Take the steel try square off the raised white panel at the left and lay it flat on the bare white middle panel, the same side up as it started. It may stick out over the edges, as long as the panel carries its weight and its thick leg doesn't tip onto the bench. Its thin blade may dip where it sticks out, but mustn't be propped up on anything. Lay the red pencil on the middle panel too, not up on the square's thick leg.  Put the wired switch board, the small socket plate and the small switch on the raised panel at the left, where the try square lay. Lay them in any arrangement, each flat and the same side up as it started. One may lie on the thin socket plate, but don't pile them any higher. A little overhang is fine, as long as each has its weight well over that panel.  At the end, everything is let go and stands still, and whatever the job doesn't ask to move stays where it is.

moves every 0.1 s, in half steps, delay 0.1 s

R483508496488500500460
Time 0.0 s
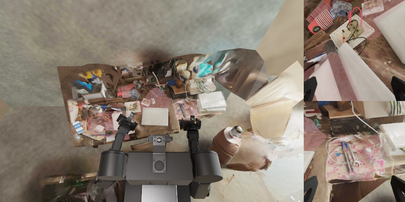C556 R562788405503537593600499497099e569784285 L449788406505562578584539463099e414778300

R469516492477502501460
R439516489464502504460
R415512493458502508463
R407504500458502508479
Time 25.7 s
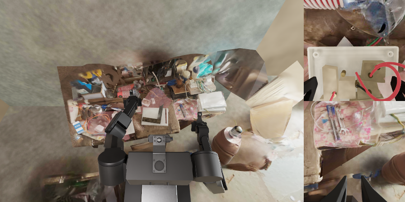C556 R573788395501575566600501498019e595776291 L451811450487594533598507518098e429748366

L499508498
L497508499
L499508498
L499510498
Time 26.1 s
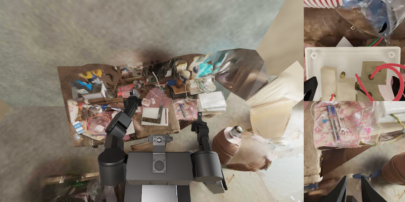C556 R573788395501575566600501498019e595776291 L451812450487594533598507518098e430748366

L497508499
L499510498
L498512497
L500500500500500500500
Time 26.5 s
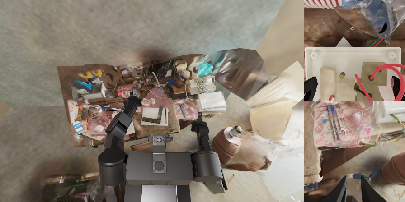C556 R573788395501575566600501498019e595776291 L451812451487593534598507518098e430748366

L500500500
hold
hold
L500500500500500500460
L500500500500500500460
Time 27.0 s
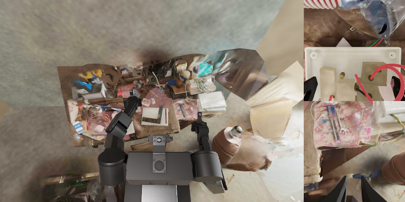C556 R573788395501575566600501498019e595776291 L451812451487593534598507518093e430748366

L500500500500500500460
L500500500500500500460
L500500500500500500460
hold
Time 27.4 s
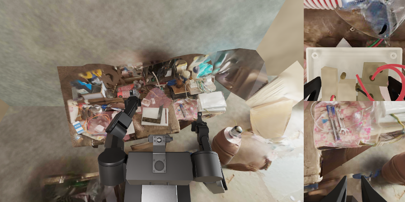C556 R573788395501575566600501498019e595776291 L451812451487593534598507518087e430748366

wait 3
L500488500511500502490
L501476497521502503490
L504466495527506504490
L495456503533504507490
L498452511540506508490
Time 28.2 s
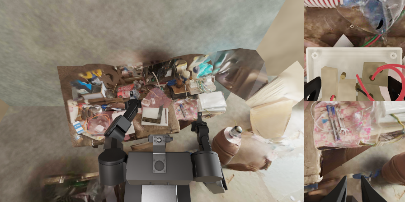C556 R573788395501575566600501498019e595776291 L451810449485587547598507519087e426753360

L502456511542506506490
L497458518525504503490
L492466524507502500490
L485444529501498502490
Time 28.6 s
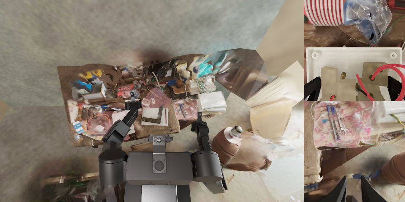C556 R573788395501575566600501498019e595776291 L453806450485578561599506516087e423756357

L482418528498496501490
L486400516499496498490
L490390504499494498490
L495412463501496497490
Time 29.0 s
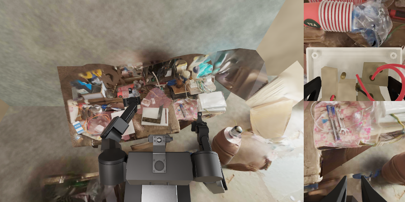C556 R573788395501575566600501498019e595776291 L450796451484583554598505522087e421752359

L501436426502498496490e456514464
L502466399501498497490e451526448
L505496385494496494490
L500482396496498498490
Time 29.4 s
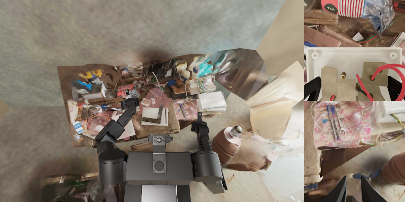C556 R573788395501575566600501498019e595776291 L449788434484586548596503528087e413753353

L501474400498498497490
L501476397498498494490
L501484393497500495490e442468483
L499502390495500496490e438440504
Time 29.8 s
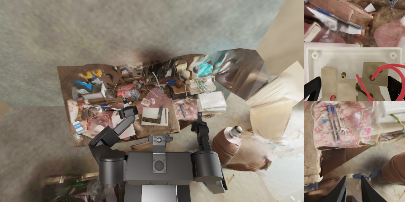C556 R573788395501575566600501498019e595776291 L448787410485590541593499536087e403753346

L497504395494502499490
L501510445497500499490
L508536476495500496490e502516485
L507544489e508526483
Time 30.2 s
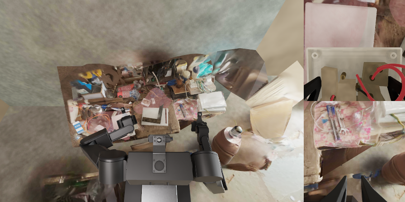C556 R573788395501575566600501498019e595776291 L447791396487592536593499536087e397748344

L498536497
L495522508
L496522509
L497512507
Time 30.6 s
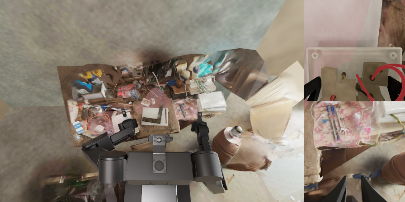C556 R573788395501575566600501498019e595776291 L448799394487593534593500536087e398753340

L497504502
L498494504
L497494507
L497494507
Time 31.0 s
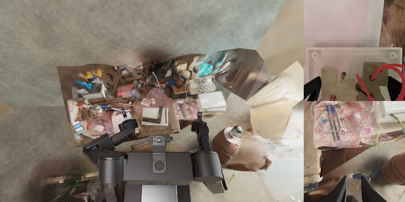C556 R573788395501575566600501498019e595776291 L448801394487593534593500537087e399755339

L498494504
L499496503
hold
L500498496
L502500489
L502500489
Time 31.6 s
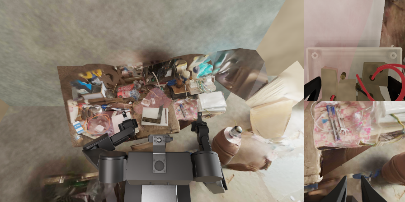C556 R573788395501575566600501498019e595776291 L447800395486593534592500538087e399755339

L508498486500506500490
L508498483
L504500483
L503504482
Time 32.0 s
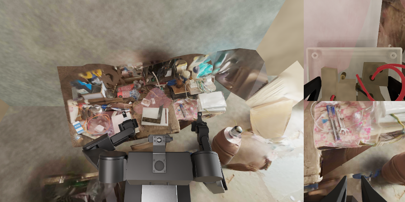C556 R573788395501575566600501498019e595776291 L448799393488593535593498537087e399755339

L502506480
L503504482
L501508487
L500508493
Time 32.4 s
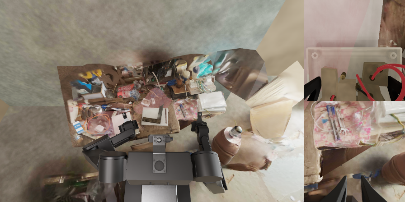C556 R573788395501575566600501498019e595776291 L449800392488593535593498537087e399756338

L500510493
L500510493
L500510496
L500508496
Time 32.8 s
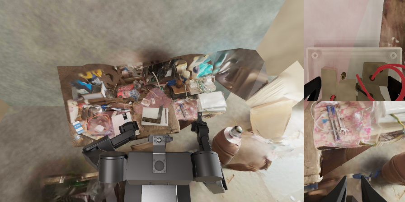C556 R573788395501575566600501498019e595776291 L449801391487593536593499535087e399756337

L501506497
L501504497
hold
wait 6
L500502500500502500514
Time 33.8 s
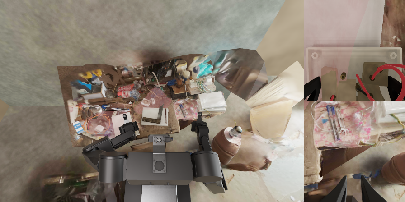C556 R573788395501575566600501498019e595776291 L449802390487593535593499536087e399757336

L500500500500502500513
L500500500500500500512
hold
hold
